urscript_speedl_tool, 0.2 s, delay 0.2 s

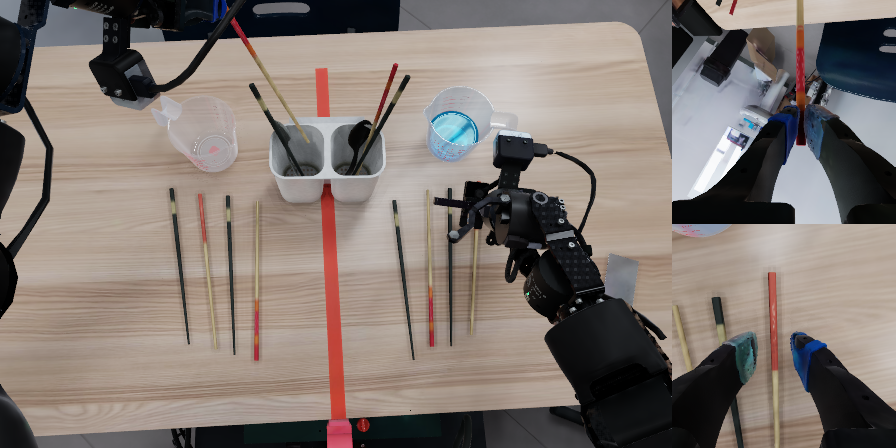R 220 717 241, 6 91 41, 99 -1 -13, 21. L -110 421 336, 56 75 36, -82 42 39, 5. Camera 754, 1 96 28, 100 -1 0

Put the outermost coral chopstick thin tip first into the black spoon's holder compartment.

speedl(in_tool([0.002, -0.001, 0.000, 0.00, 0.00, 0.00]), a=5) # right
rq_move(194) # right
speedl(in_tool([-0.001, -0.001, 0.002, 0.00, 0.00, 0.00]), a=5) # left
rq_move(255) # left
